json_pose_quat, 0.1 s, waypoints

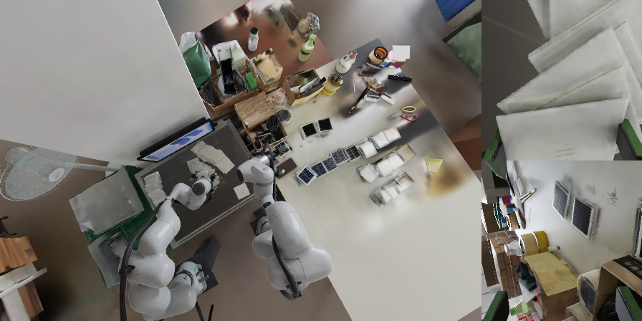R 394 -600 281, 6 -89 -45, -3 45 -89, 91. L 453 -102 12, 9 -7 -99, 46 -88 10, 89. Camera 319 -275 1364, 13 -7 -99, -49 -87 0
{"right": {"position": [0.394, -0.600, 0.281], "rotation": [0.019, -0.026, 0.852, -0.523], "gripper": 0.091}, "left": {"position": [0.453, -0.102, 0.012], "rotation": [0.045, 0.969, 0.241, 0.034], "gripper": 0.089}}

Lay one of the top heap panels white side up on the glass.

{"right": {"position": [0.394, -0.600, 0.282], "rotation": [0.020, -0.030, 0.852, -0.522]}, "left": {"position": [0.444, -0.101, 0.037], "rotation": [0.057, 0.968, 0.242, 0.032], "gripper": 0.083}}
